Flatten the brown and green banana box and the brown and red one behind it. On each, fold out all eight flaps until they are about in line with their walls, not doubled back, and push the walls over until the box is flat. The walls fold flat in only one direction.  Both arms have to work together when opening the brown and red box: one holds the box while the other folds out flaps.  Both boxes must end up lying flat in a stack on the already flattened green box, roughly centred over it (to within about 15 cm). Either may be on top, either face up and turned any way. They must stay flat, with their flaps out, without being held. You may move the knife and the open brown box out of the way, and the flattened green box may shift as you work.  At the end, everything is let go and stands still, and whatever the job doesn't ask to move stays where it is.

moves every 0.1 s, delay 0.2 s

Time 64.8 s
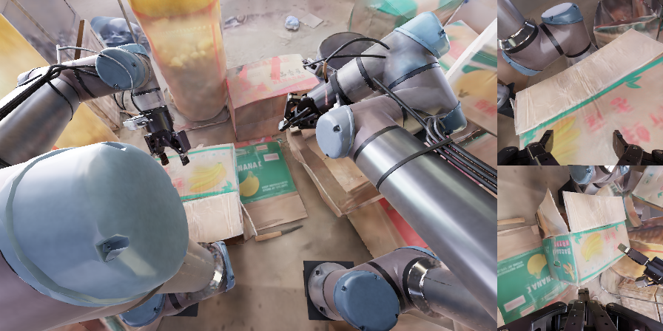C565 R507616331434575499425434509000 L433644321521576438406533508085

R412551481505478510500 L473526570479457525500
R421551482504483508500 L479540554482468518500
R429552484502488505500 L485551540484478511500
R436552486501493503500 L490562527487487505500
R441552487500496502500 L494569519489494500500
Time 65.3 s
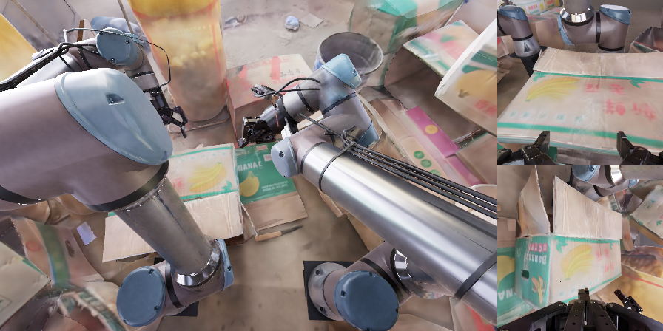C565 R478633327428568487433426489000 L426654343530569434408503461088

R446550488 L496562513491497498500
R450548489 L497553509493499498500
R458541491 L499536506495499498500
R466534492 L499522503497500499500
R477523495 L500512502
